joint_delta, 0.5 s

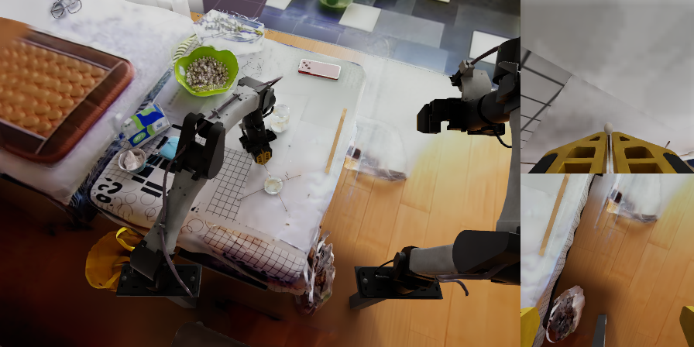R joints -14 78 99 -85 -6 -11, 274 -358 321, 46 1 -89, -1 -100 -1, 93. L joints -29 152 137 -89 20 -49, 365 44 25, -37 -19 -91, 39 -92 3, 1. Camera -159 45 849, 50 1 -87, 1 -100 0

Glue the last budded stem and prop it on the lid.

R500500500500500500501 L501520494501510496499
